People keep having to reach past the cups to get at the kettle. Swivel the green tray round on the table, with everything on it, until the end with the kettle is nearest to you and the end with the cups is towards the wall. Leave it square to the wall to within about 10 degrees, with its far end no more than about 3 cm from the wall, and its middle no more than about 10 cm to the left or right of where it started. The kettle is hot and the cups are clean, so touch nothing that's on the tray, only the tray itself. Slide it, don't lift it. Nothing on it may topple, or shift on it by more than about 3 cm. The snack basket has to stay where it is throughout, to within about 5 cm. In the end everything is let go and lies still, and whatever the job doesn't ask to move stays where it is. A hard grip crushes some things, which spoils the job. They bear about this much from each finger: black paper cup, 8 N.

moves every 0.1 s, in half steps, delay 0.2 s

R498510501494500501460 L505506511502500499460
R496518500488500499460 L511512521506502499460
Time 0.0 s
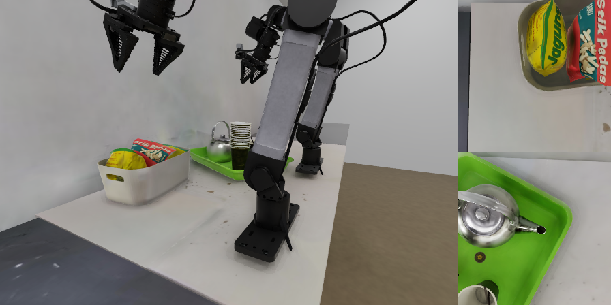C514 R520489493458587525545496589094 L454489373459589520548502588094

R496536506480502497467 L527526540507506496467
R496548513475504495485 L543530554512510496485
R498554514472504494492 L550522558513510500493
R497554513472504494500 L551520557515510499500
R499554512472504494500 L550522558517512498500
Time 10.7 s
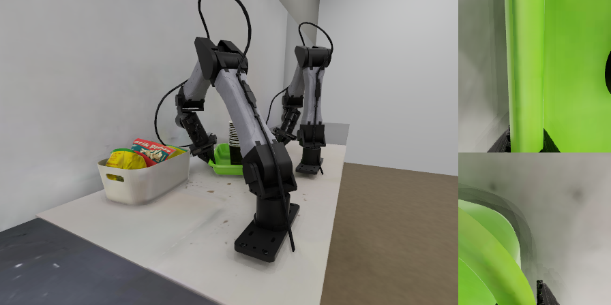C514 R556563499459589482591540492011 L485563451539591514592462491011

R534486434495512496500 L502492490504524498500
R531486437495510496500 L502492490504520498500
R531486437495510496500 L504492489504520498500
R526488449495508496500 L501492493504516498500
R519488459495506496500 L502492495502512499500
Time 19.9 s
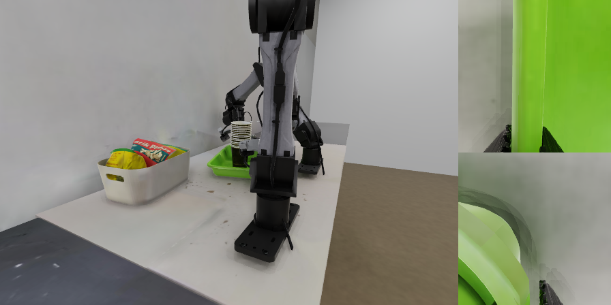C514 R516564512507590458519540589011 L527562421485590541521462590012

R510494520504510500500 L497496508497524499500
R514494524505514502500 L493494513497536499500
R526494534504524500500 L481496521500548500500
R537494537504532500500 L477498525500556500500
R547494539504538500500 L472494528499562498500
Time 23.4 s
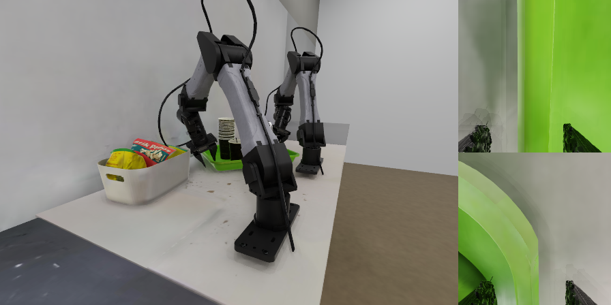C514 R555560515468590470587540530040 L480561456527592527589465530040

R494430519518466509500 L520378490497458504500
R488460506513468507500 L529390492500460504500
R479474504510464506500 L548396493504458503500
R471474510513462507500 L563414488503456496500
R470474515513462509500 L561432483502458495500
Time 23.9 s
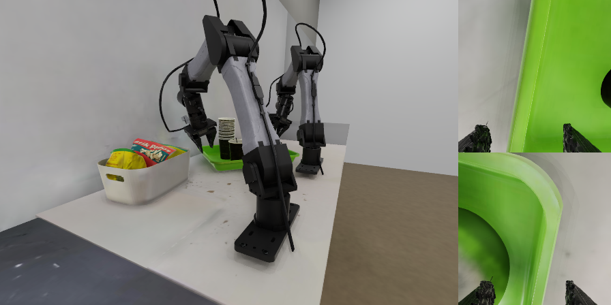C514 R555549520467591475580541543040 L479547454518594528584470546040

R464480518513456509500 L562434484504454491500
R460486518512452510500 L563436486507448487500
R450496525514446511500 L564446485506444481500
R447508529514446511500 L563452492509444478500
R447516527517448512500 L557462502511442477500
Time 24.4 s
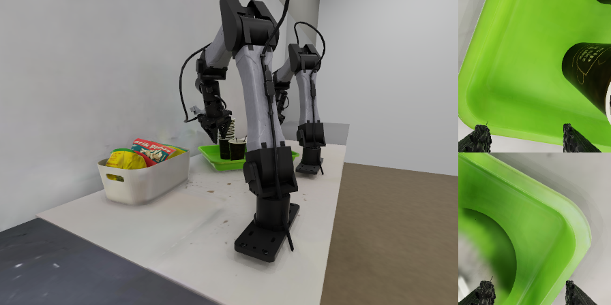C514 R548544524469592478565538566040 L492539449514595528570471566040

R446518530522450513500 L556468508511442477500
R445518528528452515500 L556468514512442480500
R443516529534454519500 L558464517514444484500
R445516515534454519500 L560462521517442485500
R447514498531454518500 L562462525518440486500
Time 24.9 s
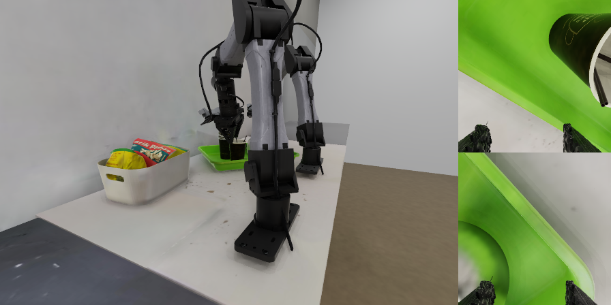C514 R539544527470593480539531587040 L503538446515595529543468584040

R453502488522452513500 L559470528518440486500
R457492490516456510500 L554474531518444486500
R465492493510460506500 L542478530518450486500
R477492498507472505500 L525472528519462488500
R482494500501476502500 L520472526518468491500
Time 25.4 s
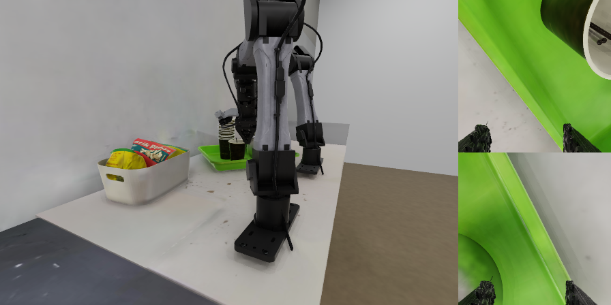C514 R531547524469593481513523596040 L516539446510594533516466593040

R487498500495480498500 L520472526518474491500
R486502498494480496500 L523476524518478491500
R487510496490480494500 L524478521516480492500
R491516491487482493500 L522478520516482492500
R494514492489484492500 L523476522516484492500
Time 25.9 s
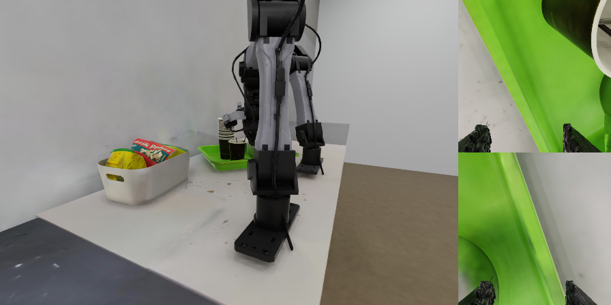C514 R527544524470593480500521598040 L520541448507593536500464593040

R495514491489484492500 L523478522514484493500
R496512493489486492500 L520478521514486493500
R500514496492488493500 L514478520512490494500
R504516498495492494500 L508478516512492494500
R505516497495492494500 L507478514511494495500
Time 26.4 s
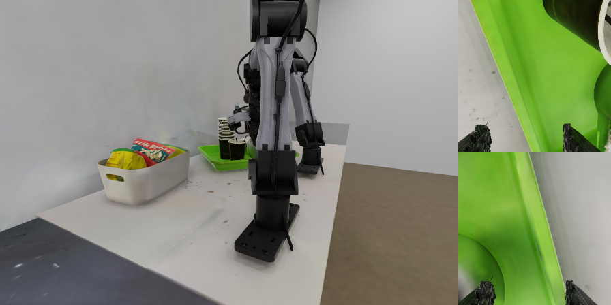C514 R525544524473593475494525597040 L523541449506592538493463592040

R504516498495494494500 L507478514511494495500
R504516498495494494500 L507478514511496495500
R504514498495496496500 L508478512509498495500
R502506499 L507480510510500497500
L508482507507500496500
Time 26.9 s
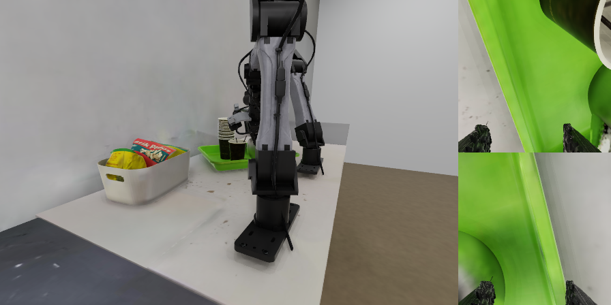C514 R525546523475593472492527596040 L523541449506592539490461592040

L505486504
L503496501
hold
hold
hold
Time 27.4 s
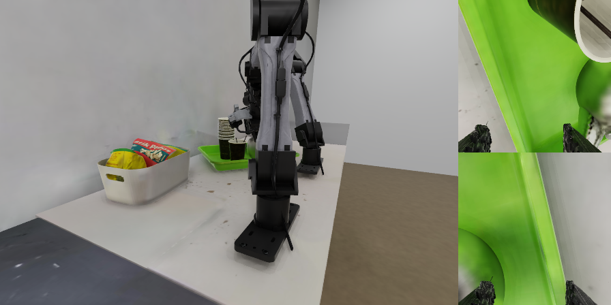C514 R525546523476593471491527596040 L523538451506590543489458590040

hold
R500496500494490496500 L514500502501498493500
R499490498487482496500 L526500503502494490500
R482488496487472496500 L538508512503490485500
R470486486487466496500 L548516518503488480500
R461504477489466496500 L548536523502482481500
R460522475491468496500 L546558524500476482500
R474544489490476494500 L541582515494476488500
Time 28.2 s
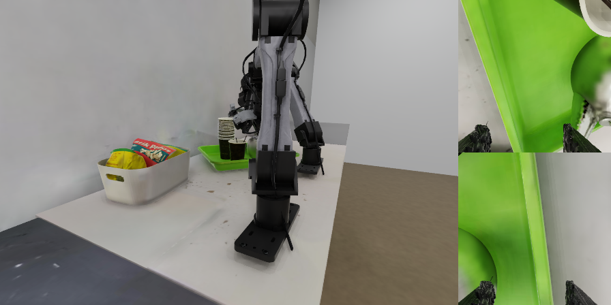C514 R520545526481592465478531593040 L529538452510588546482456588040

R480556510490484494500 L535596507492478493500
R489558514496494497500 L519588511492488497500
R496556509503500501500 L503576519496496502500
R504554494 L489576526
R506562486505502502500 L483586524496498506500
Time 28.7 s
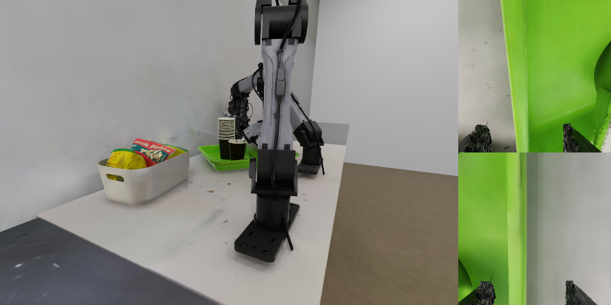C514 R513554525489590458468537587040 L538548454514588546471459587040

R505546484504500503500 L483586515492498506500
R503526487506500504500 L479576508490498507500
R500504496506502504500 L479556499490498507500
R501494497505502502500 L480544492490498507500
R501492497504502503490 L482538491490498507490
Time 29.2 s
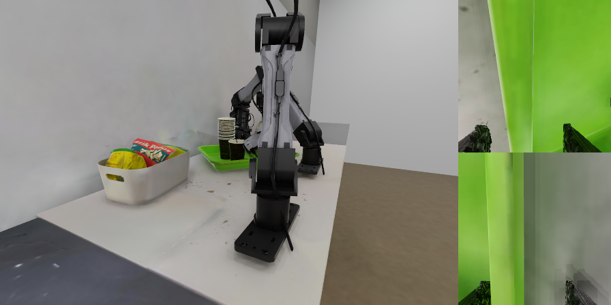C514 R516565520492589454468541585040 L538558457514588545471460587040

R501492497504502503490 L482538491490498507490
R501492497504502503495 L482538491490498507495
R500492500 L482538491490498507500
R500492500 L482538491490498507500
R498490501 L482532491492500506500
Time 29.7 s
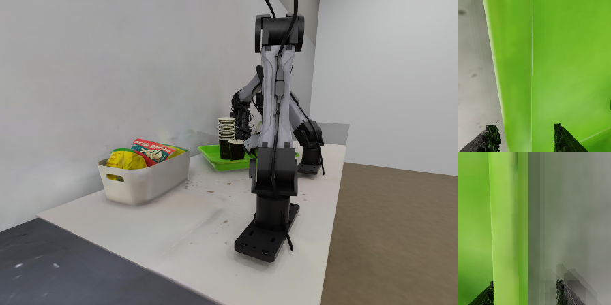C514 R516566520492588454468541585031 L538559457514588545471460587030

R497490504504502503494 L487520493496500505494
R497490504504502503494 L492508497497500504494
R497492504
R498494501
hold
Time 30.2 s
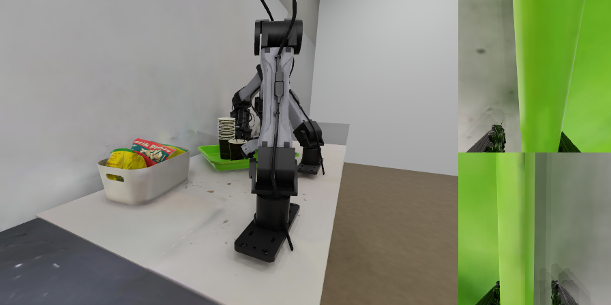C514 R516565520491589456468539586025 L535563456512590542470463588025

hold
R499500498500500500493 L501498502500500500493
R499500498500500500493 L501498502500500500493
R499500498500502500487 L502498499500502500487
R498500501500502500490 L504498498500504500490
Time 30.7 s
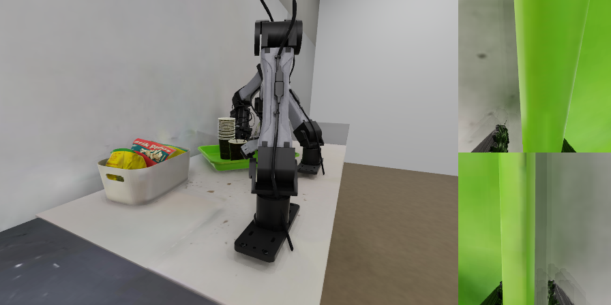C514 R516564520490589456468539586021 L535564456511590542471463588020

R496498505501504502495 L504496491497508499500
R494498510504508503500 L504492487496514497500
R496498509504514503500 L498492479496522497500
R497498508505520504500 L492488475498528496500
R504498503505526504500 L485490465499534498500
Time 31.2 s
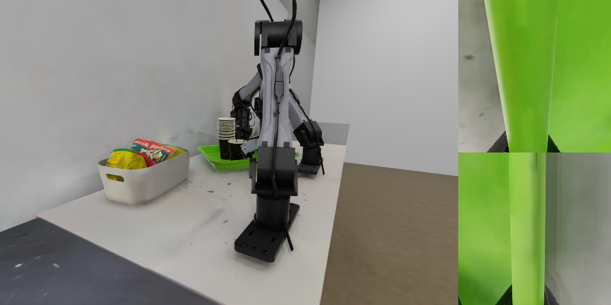C514 R516564519490589456469540586011 L535563457511590543472461588011

R507498496502530504500 L483490457499540498500
R510500493499532503500 L481490454497540499500
R512498492499532503500 L481490454497540499500
R513498491499530503500 L484488454497540499500
R514498488499530503500 L483488453497540499500
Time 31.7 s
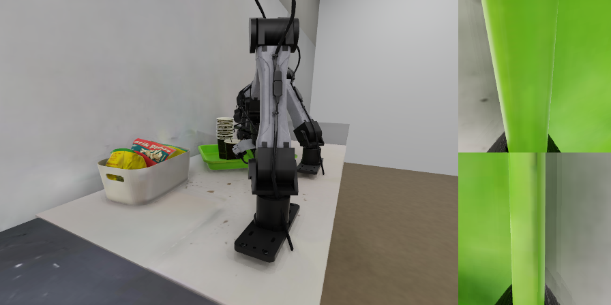C514 R519564518484590460481537591011 L529563454517590541484462591011

R516498487498530501500 L483488453499540498500
R516498487498530501500 L484488452499540498500
R517498489498530501500 L484488454499540498500
R517498489498530501500 L484488456499540498500
R515496490499530503500 L483488457499540498500
